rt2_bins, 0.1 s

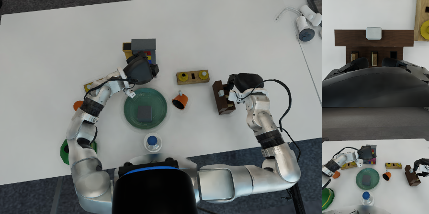R 276 -301 94, -1 27 -96, 100 5 0, 20, tips -22 68 121, -22 102 122, -53 48 55. L 405 17 126, 63 -4 -77, -7 -100 0, 20, tips 23 67 120, 28 105 118, 58 47 55. Camera 61 -17 725, 29 -3 -96, -10 -100 0

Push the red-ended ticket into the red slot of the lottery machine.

0 128 128 128 128 128 128 210 128 128 128 128 128 128 128 128 128 131 127 129 127 126 129 255 128 128 128 128 128 128 128 128 128
